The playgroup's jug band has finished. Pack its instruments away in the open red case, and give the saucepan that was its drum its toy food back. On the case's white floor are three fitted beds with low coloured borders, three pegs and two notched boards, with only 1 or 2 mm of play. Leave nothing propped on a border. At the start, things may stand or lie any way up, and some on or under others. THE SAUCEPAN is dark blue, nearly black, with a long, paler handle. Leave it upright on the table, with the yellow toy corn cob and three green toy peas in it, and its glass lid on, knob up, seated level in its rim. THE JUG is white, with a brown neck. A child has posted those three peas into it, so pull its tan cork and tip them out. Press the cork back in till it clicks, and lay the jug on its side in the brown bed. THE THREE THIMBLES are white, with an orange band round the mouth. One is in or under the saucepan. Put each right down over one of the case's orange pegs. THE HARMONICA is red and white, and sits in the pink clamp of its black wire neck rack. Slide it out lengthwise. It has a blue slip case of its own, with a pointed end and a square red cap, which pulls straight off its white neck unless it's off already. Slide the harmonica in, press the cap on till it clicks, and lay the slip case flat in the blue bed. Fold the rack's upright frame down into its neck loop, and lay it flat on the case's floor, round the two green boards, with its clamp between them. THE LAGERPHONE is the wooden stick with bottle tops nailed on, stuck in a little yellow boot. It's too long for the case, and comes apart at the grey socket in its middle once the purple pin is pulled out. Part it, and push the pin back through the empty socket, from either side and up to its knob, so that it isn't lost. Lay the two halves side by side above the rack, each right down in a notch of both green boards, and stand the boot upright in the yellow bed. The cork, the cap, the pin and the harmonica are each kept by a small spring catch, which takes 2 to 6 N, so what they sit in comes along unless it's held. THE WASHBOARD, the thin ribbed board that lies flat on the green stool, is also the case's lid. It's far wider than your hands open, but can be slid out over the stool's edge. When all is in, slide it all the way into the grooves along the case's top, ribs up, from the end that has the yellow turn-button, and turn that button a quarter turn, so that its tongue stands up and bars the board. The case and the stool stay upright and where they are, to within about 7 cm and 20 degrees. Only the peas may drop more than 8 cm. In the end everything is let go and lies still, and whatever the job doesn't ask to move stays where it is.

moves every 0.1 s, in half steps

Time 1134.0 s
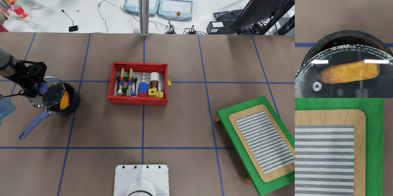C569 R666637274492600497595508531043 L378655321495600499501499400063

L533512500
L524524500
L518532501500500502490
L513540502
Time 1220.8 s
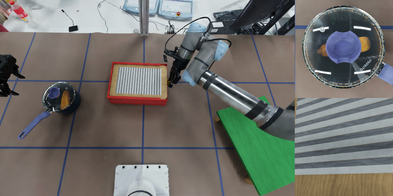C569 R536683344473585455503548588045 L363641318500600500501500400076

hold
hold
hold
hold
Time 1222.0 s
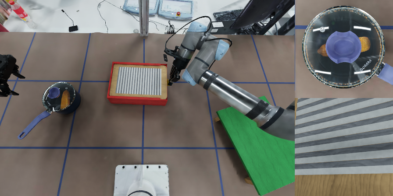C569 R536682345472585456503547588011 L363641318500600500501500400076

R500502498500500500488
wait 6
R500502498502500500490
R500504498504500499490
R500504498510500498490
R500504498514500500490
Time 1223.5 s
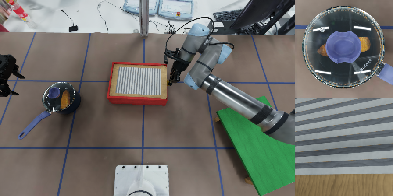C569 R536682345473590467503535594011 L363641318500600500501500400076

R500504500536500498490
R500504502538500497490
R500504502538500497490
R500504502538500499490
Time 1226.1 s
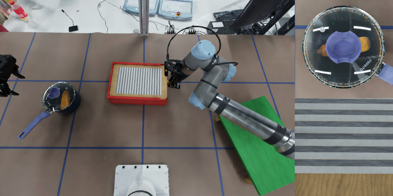C569 R537683346474597503504498600029 L363641318500600500501500400076

R508476501
R510464500
R513456502
R515452503
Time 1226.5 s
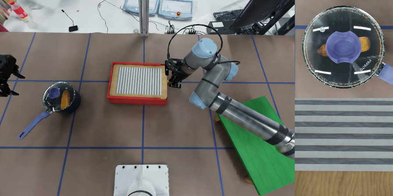C569 R538680345475597502504498600029 L363641318500600500501500400076

R516450501
R513458502
R519460503
R525464504
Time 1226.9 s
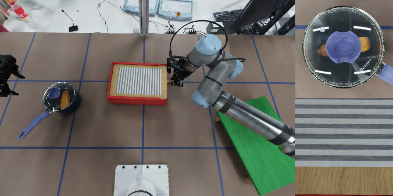C569 R539675345475597502504498600029 L363641318500600500501500400076

R531464503498500502500
R535464504
R537464504
R539464503
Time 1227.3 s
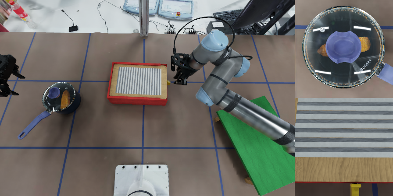C569 R543671345474597502504499600029 L363641318500600500501500400076

R535468502498500500500
R527476501
R517484503
R511490502
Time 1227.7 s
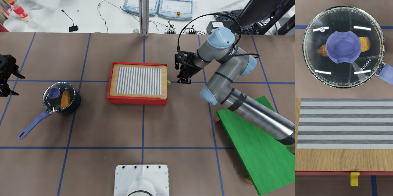C569 R546668345474597501504500600029 L363641318500600500501500400076

R507492503
R503494504
R503494504
R501496504
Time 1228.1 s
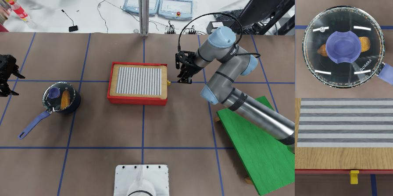C569 R547668345474597501504500600029 L363641318500600500501500400076

R500496502
hold
hold
hold
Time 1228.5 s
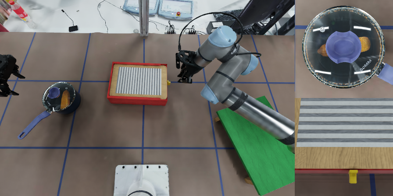C569 R547667345474597501504500600029 L363641318500600500501500400076

hold
hold
hold
hold
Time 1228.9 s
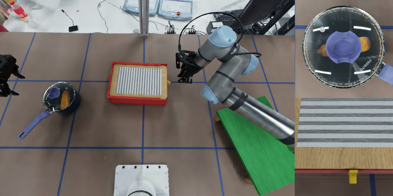C569 R547667345474597501504500600029 L363641318500600500501500400076

hold
hold
hold
hold
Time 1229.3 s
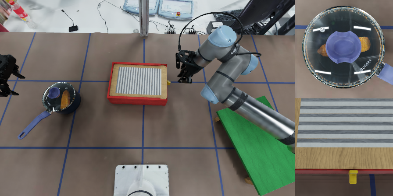C569 R547667345474597501504500600029 L363641318500600500501500400076

done
